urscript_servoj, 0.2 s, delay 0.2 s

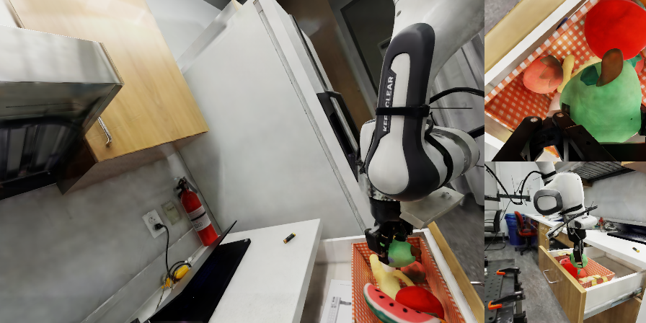R joints 2 10 -4 -152 34 176 -1, 471 -57 -35, 25 2 -97, 54 83 15, 56. Camera 361 455 378, 63 -77 -8, -72 -54 -44
servoj([0.0283, 0.1738, -0.0617, -2.6488, 0.5902, 3.0729, -0.0151])
rq_move(86)

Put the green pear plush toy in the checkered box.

servoj([-0.2414, 0.3847, 0.2336, -2.5626, 0.7589, 3.2250, -0.2166])
rq_move(209)
